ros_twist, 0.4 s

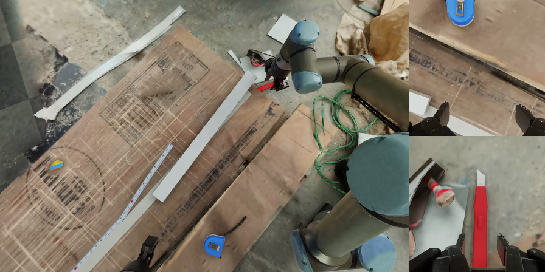R 554 -489 -17, -3 6 -100, -94 35 5, 46. L 424 262 172, 0 0 -100, -47 88 0, 87. Camera 484 -23 842, 12 -12 -99, -70 -71 0

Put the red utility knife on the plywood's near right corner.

right_twist: {linear: {x: -0.001, y: 0.001, z: -0.028}, angular: {x: 0.00, y: 0.00, z: -0.01}}
right_gripper: {position: 0.046}
left_twist: {linear: {x: 0.000, y: 0.000, z: 0.000}, angular: {x: 0.00, y: 0.00, z: 0.00}}
left_gripper: {position: 0.087}
